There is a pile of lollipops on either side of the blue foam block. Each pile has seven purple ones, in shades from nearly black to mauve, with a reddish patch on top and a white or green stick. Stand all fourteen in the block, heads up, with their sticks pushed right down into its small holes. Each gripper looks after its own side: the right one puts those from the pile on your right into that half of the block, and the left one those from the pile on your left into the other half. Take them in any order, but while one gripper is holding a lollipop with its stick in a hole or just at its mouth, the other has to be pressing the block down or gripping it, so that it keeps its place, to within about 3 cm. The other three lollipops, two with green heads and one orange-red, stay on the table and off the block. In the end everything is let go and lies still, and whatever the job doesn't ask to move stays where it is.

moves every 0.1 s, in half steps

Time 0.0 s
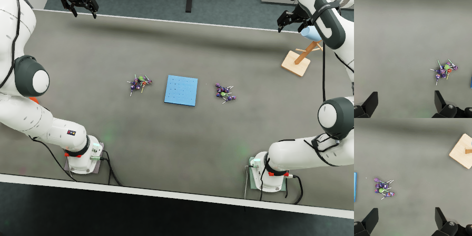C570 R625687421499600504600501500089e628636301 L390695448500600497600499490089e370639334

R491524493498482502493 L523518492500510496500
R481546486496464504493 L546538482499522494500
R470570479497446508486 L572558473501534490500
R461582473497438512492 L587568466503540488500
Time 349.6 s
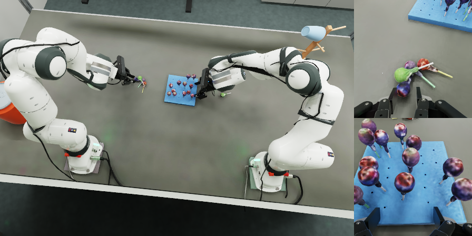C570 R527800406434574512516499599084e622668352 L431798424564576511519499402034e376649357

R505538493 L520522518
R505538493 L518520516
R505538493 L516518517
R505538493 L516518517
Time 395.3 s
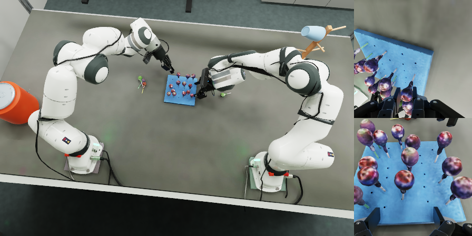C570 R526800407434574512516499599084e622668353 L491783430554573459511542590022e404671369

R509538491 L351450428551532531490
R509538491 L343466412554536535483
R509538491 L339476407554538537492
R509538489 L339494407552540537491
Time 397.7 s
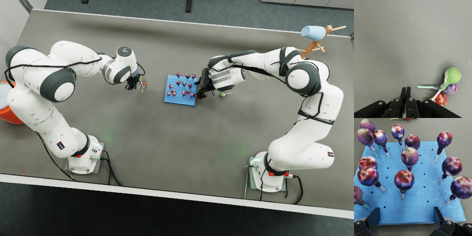C570 R526800407434574512516499599084e622668353 L433794407496600502551501586004e390644339

R509538491 L508494499
R509538489 L506494499
R509538489 L504494500
R509538491 L504494500
R509538489 L504494500
R509538489 L506494499
R509538489 L506494499
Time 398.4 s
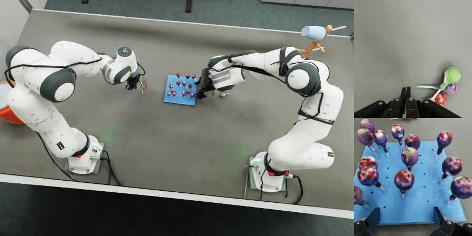C570 R526800407434574512516499599084e622668353 L433794407496600502551501586004e390644339

R509538491 L504494500
R509538491 L504494500
R509538489 L502494500
R509538489 L502494500
R509538489 L502494500
R509538489 L504506500
R509538489 L504516500
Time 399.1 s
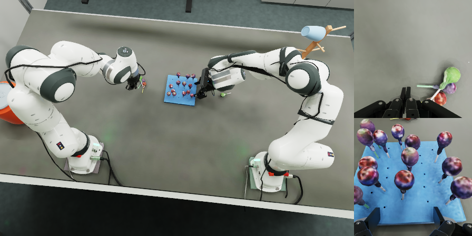C570 R526800407434574512516499599084e622668353 L433794407496600502551500586004e390644339

R509538489 L504526500
R509538489 L504534500
R509538491 L504538500
R509538491 L506538499
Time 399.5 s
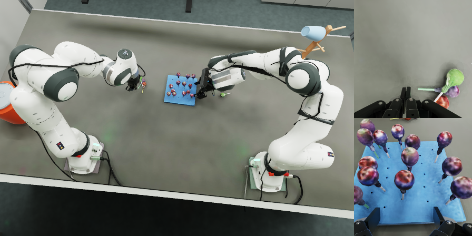C570 R526800407434574512516499599084e622668353 L433797407495600503551500586004e392645340

R509538489 L508534499
R509538489 L510530499
R509538489 L514526499
R509538489 L514522499
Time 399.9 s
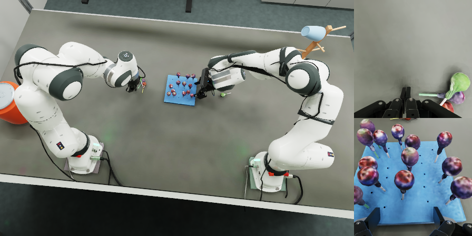C570 R526800407434574512516499599084e622668353 L432801407495600503551500586004e394646342

R509538491 L518518502
R509538491 L521512508
R509538489 L523510512
R509538489 L526508518
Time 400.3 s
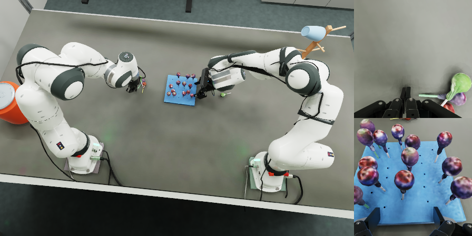C570 R526800407434574512516499599084e622668353 L432802408495600504551499586004e395647343

R509538489 L526508520
R509538489 L526508522
R509538491 L526508520
R509538489 L526508520
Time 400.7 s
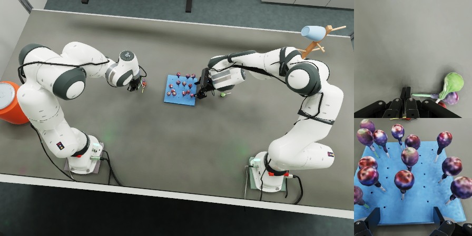C570 R526800407434574512516499599084e622668353 L434802410495600505550498586004e396648343

R509538489 L524508520
R509538489 L524508518
R509538489 L522510518494500501496
R509538489 L522508516492500501514
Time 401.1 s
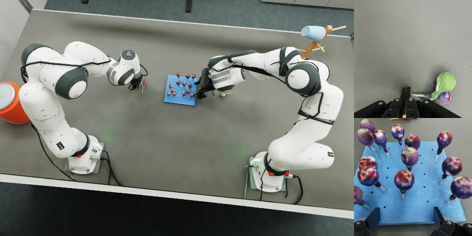C570 R526800407434574512516499599084e622668353 L435802413495600506550498586003e397649344

R509538489 L519508512492500501500
R509538489 L517508508492500501500
R509538489 L514508505494500499488
R509538491 L512510501494500499486
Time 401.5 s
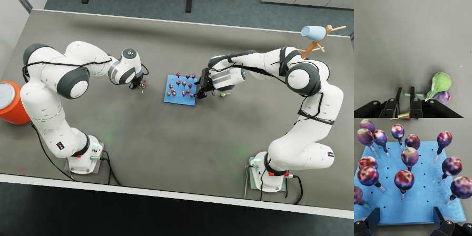C570 R526800407434574512516499599084e622668353 L436802414495600505550498586010e398649345

R509538489 L510510501494500499487
R509538489 L510510501494500499500
R509538491 L512508501494500499500
R509538489 L512506501494500499500
R509538489 L512506501494500499496
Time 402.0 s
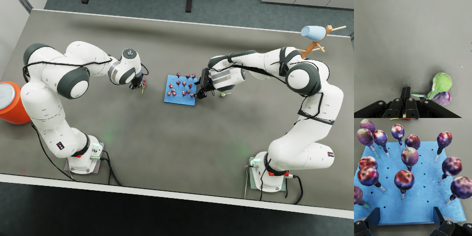C570 R526800407434574512516499599084e622668353 L436802414495600505550498586003e398649345

R509538491 L512506501494500499514
R509538489 L512506501494500499500
R509538489 L512506501494500499500
R509538489 L510508501494502499489
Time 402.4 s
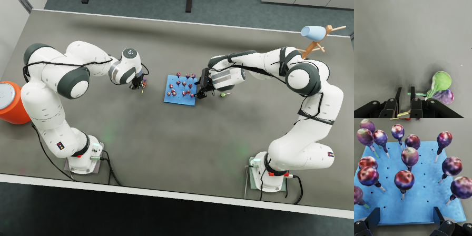C570 R526800407434574512516499599084e622668353 L437802414495600504550499587017e398649345

R509538489 L506508503496502500487
R509538489 L502508502496502500488
R509538489 L500506500
R509538491 L500506500
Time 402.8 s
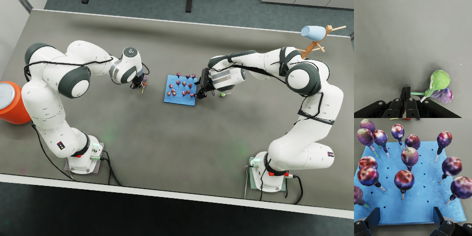C570 R526800407434574512516499599084e622668353 L438802414496600503550500586004e398650346

R509538489 L500506500
R509538489 L500506500
R509538489 L500506500
R509538489 L498490498
R509538489 L498474496
R509538491 L500446498500498502496
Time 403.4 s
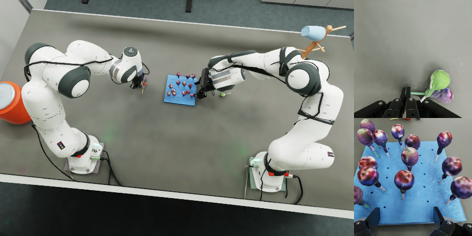C570 R526800407434574512516499599084e622668353 L438802414495600502550501586004e398650346

R509538489 L500420500500496502514
R509538489 L509404515499468508516
R509538489 L517398529497442514518
R509538491 L524412540498422522515
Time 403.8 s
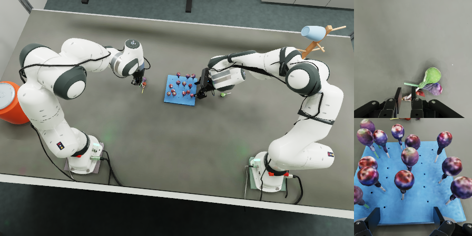C570 R526800407434574512516499599084e622668353 L440792416493600497535505593020e397648344

R509538491 L529432550500414526511
R509538489 L529458556503410532514
R509538489 L528480564505410536505
R509538489 L528500568508410539500
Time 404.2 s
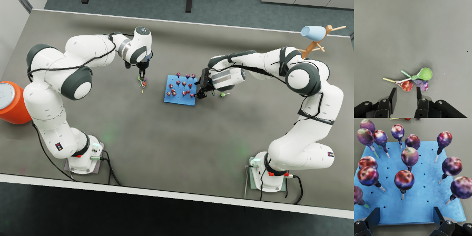C570 R526800407434574512516499599084e622668353 L445784421483598489491510599035e402651345

R509538489 L531512571510408541500
R509538491 L521530556509430533500
R509538489 L510544543508452525500
R509538489 L499534528508472517500
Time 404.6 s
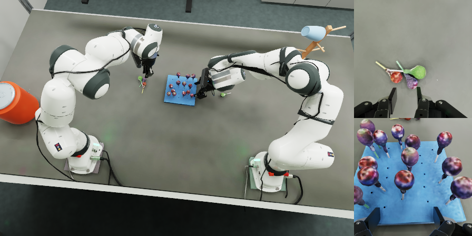C570 R526800407434574512516499599084e622668353 L449790427474595483460505591035e412661351

R509538489 L492514519507482511500
R509538489 L491492513507488507500
R509538489 L491478511507492505500
R509538489 L493476509506492503500
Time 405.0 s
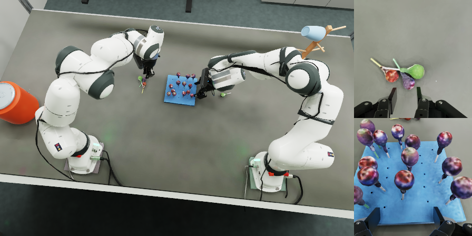C570 R526800407434574512516499599084e622668353 L449793428472595483457503590035e414665353

R509538489 L491478507506492503500
R509538489 L490480505506492503500
R509538489 L490480505507492505500
R509538489 L492480503507494505500
R509538489 L492480503507494505500
R509538489 L490480503504494504500
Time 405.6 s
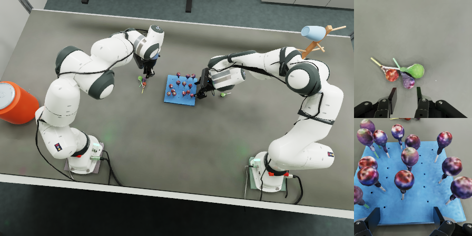C570 R526800407434574512516499599084e622668353 L450793429472595483457503590035e414665353

R509538489 L488480505504492504500
R509538489 L488480505504492504500
R509538489 L488480505505494506500
R509538489 L490480505507494505500
R509538489 L490480505507494505500
R509538489 L490480505506494503500
R509538489 L491480507506494503500
R509538489 L489480507506494503500
R509538489 L491480507506494503500
R509538489 L491480507506494503500
R509538489 L490480505506494503500
R509538491 L490480505506494503500
R509538489 L490480505506494503500
R509538489 L490480505506494503500
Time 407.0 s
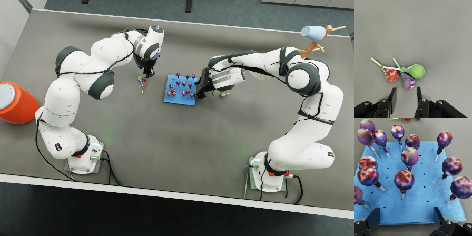C570 R526800407434574512516499599084e622668353 L449793429472595483456503590035e415665353

R509538489 L486496503506494503500
R509538489 L484512499504496504500
R509538491 L484528496
R509538489 L481540494
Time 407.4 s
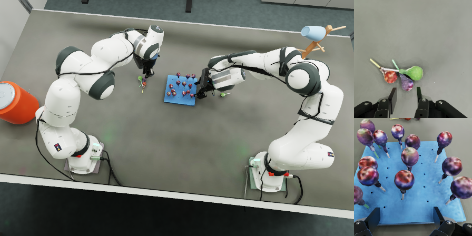C570 R526800407434574512516499599084e622668353 L448793429471594483455502589035e415665352

R509538489 L486538495
R509538489 L488538499e519512490
R509538489 L492532499e521512488
R509538489 L490528501
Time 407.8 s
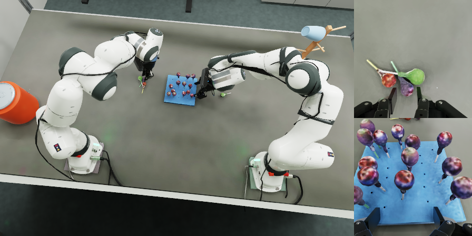C570 R526800407434574512516499599084e622668353 L447798428471594483453502588035e417666352

R509538491 L490528501504504500500
R509538489 L490528501504506500500
R509538489 L488524503
R509538489 L488522501
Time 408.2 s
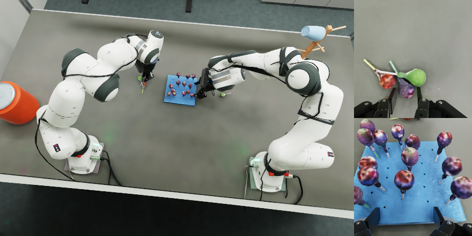C570 R526800407434574512516499599084e622668353 L447800427470594484453501589035e418668352

R509538489 L488520501
R509538489 L490518501
R509538489 L492514501e511504489
R509538489 L492512503e511502489
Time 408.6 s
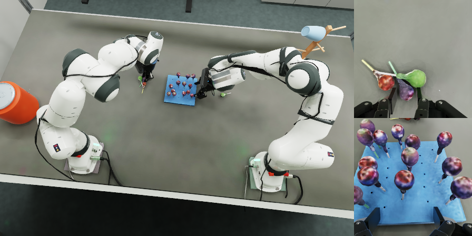C570 R526800407434574512516499599084e622668353 L446802427470594483453501589035e419668352

R509538489 L492510503
R509538489 L492508503
R509538489 L492508503
R509538491 L492508503
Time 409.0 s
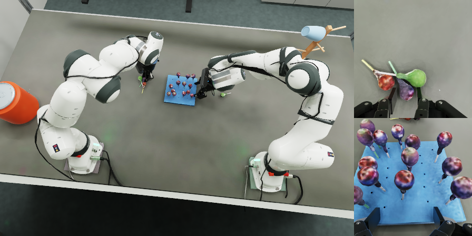C570 R526800407434574512516499599084e622668353 L446802427470594484454501589035e420669351

R509538489 L492508503
R509538489 L492508503
R509538489 L492508501
R509538491 L494506501
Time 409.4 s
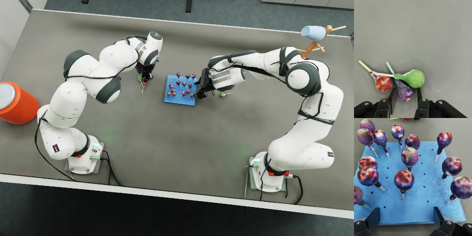C570 R526800407434574512516499599084e622668353 L446802428470594485455500589035e420668351

R509538489 L496504500
R509538489
R509538491
R509538489
R509538489 L500502500500500500465
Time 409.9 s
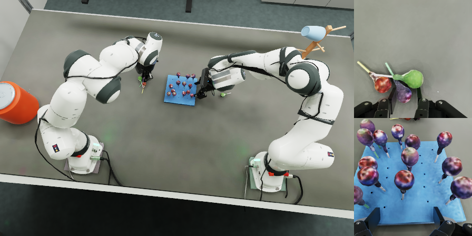C570 R526800407434574512516499599084e622668353 L445803428470594485455500589034e420668351

R509538489 L500502500500500500465
R509538489 L500500500500500500467
R509538489 L500500500500500500477
R509538489 L500500500500500500477
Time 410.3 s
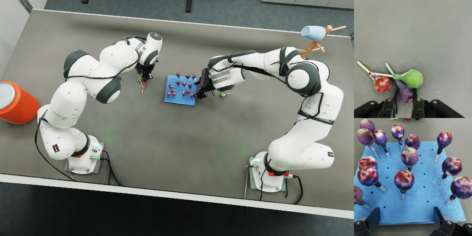C570 R526800407434574512516499599084e622668353 L445803428471594485455500589023e420669351

R509538489 L500500500500500500477
R509538489
R509538489
R509538489
R509538489
R509538489
R509538489
R509538489
R509538489
R509538489
R509538489
R509538489
R509538489
R509538489 L507496513
R509538489 L515492529
R509538489 L522486544
R509538489 L529480558
R509538489 L529464558
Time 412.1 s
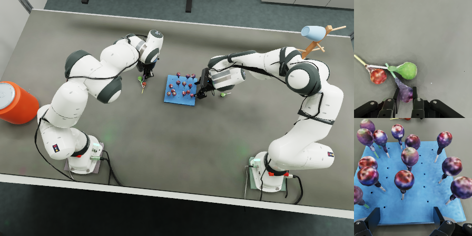C570 R526800407434574512516499599084e622668353 L448801432471595487456499590023e420670352

R509538489 L525450556
R509538489 L534432539487516485490
R509538489 L542418522477532468490
R509538489 L551418503471548450490
